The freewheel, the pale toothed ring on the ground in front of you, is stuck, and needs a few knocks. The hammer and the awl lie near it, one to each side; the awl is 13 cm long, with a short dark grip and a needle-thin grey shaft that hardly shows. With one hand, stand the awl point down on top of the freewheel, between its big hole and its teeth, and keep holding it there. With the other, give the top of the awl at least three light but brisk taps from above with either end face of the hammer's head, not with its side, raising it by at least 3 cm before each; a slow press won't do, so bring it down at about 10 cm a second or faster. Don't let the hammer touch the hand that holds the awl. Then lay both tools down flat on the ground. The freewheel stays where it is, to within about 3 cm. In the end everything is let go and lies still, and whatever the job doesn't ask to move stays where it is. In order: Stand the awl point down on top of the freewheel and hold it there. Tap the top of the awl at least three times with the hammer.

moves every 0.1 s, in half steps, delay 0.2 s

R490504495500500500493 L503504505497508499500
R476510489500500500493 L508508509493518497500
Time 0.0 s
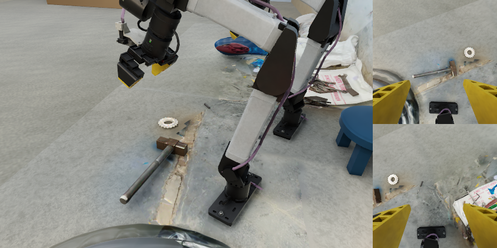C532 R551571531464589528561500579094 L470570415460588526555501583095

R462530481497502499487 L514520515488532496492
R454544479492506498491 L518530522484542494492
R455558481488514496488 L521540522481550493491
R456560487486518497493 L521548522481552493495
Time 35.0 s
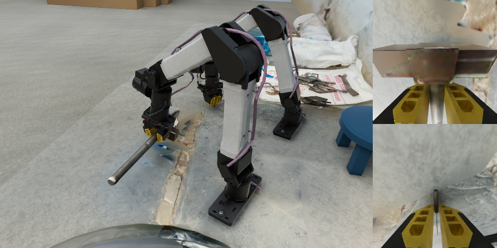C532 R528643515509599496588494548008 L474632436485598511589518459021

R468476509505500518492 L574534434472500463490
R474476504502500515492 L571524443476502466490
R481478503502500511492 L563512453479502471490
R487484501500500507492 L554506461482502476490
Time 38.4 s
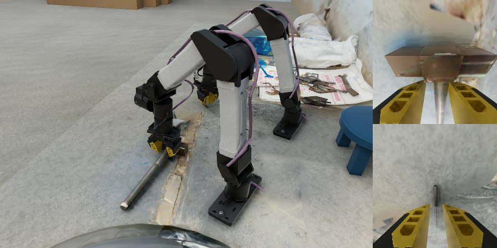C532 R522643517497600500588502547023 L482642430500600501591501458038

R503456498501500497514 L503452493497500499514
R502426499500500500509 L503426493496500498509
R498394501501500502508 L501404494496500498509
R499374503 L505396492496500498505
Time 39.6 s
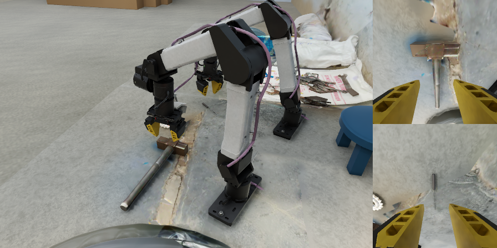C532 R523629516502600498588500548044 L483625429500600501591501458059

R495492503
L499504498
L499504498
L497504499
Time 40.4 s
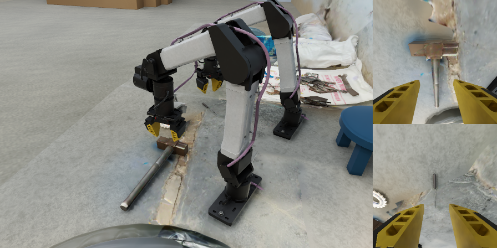C532 R523627516500600498588501548044 L483625428501600499591499458059

hold
hold
hold
hold
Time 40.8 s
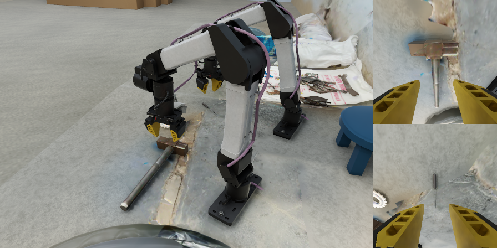C532 R523627516500600498588501548044 L483625428501600499591499458059

hold
hold
hold
hold
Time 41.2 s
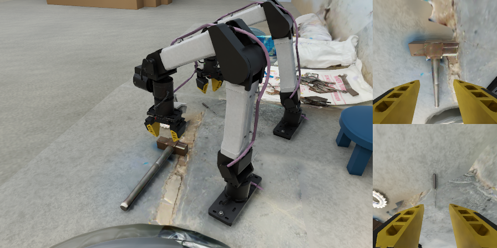C532 R523627516500600498588501548044 L483625428501600499591499458059

hold
hold
hold
hold
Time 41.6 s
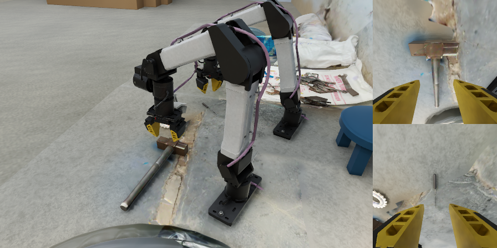C532 R523627516500600499588501548044 L483625428501600499591499458059

done
